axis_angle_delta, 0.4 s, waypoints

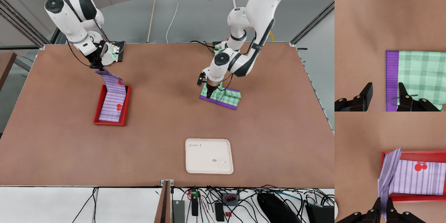R 303 -396 276, 4 1 -100, 100 -5 4, 12. L 396 308 91, 3 10 -99, -94 35 0, 46. Camera 825 23 939, -33 -1 -94, 0 100 -2

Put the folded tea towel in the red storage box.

right position: 15.8 -3.0 -9.1; rotation: -0.39 0.87 0.31 2.8; gripper: 0.0
left position: 0.0 0.0 0.0; gripper: 4.6
